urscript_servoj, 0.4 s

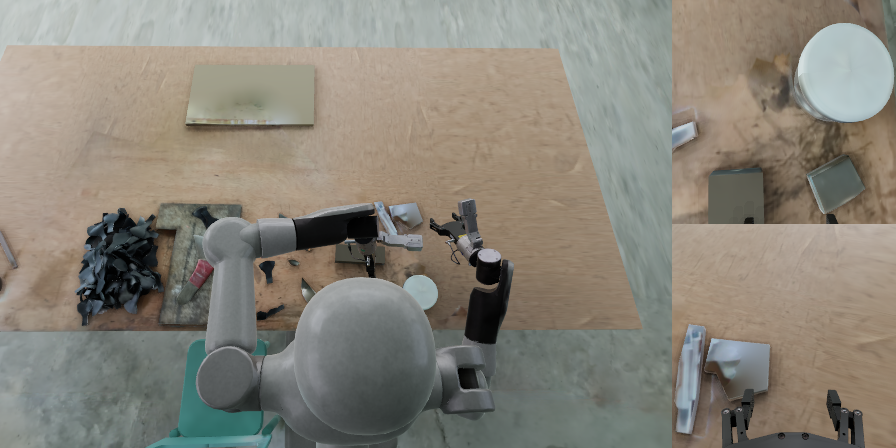R joints -9 23 22 -115 4 54 36, 457 -344 119, 78 18 -60, 24 -97 2, 69. L joints -84 5 102 -82 -56 61 -39, 316 -106 76, -18 -22 -96, -98 7 17, 69. Camera 55 36 1179, 34 -2 -94, -2 -100 2
servoj([-0.1591, 0.4064, 0.3853, -2.0107, 0.0650, 0.9466, 0.6279]) # right
rq_move(0) # right
servoj([-1.4724, 0.0910, 1.7790, -1.4277, -0.9813, 1.0591, -0.6800]) # left
rq_move(0) # left

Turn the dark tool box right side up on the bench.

servoj([-1.6068, 0.0515, 1.9300, -1.4152, -0.9668, 1.1029, -0.6653]) # left
